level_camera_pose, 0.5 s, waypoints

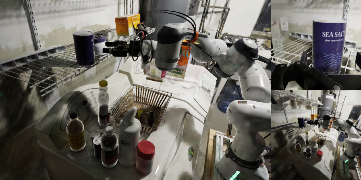R -127 241 740, -100 -1 -3, -3 0 100, 88. Camera 632, 3 53 85, 100 -6 0
R468560435400499497497500600088

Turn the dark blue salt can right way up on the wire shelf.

R469560435400500496496500600088
